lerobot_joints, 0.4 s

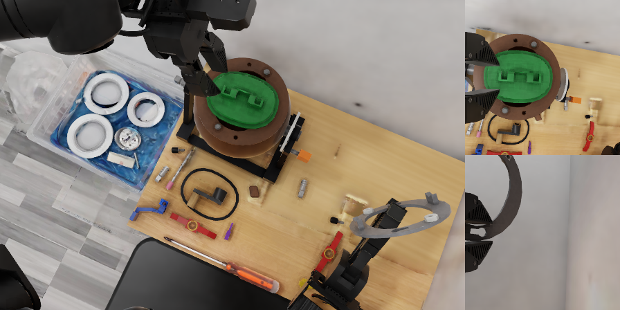R joints 34 -9 20 -123 -83 -37 35, 383 -225 200, 86 -11 50, 47 -17 -86, 23. L joints 46 134 66 -108 64 58 -56, 447 137 266, 6 -29 -96, -99 -14 -2, 33. Camera 211 -4 884, 21 9 -97, 42 -91 0
{"right_j1.pos": 34.0, "right_j2.pos": -9.0, "right_j3.pos": 20.2, "right_j4.pos": -123.2, "right_j5.pos": -83.1, "right_j6.pos": -37.2, "right_j7.pos": 34.8, "right_grip.pos": 22, "left_j1.pos": 46.0, "left_j2.pos": 133.7, "left_j3.pos": 66.2, "left_j4.pos": -107.6, "left_j5.pos": 64.0, "left_j6.pos": 58.3, "left_j7.pos": -55.9, "left_grip.pos": 30}

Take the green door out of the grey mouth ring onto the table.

{"right_j1.pos": 34.0, "right_j2.pos": -9.0, "right_j3.pos": 20.2, "right_j4.pos": -123.2, "right_j5.pos": -83.1, "right_j6.pos": -37.2, "right_j7.pos": 34.8, "right_grip.pos": 0, "left_j1.pos": 47.8, "left_j2.pos": 136.7, "left_j3.pos": 65.4, "left_j4.pos": -105.1, "left_j5.pos": 62.3, "left_j6.pos": 56.1, "left_j7.pos": -57.8, "left_grip.pos": 29}
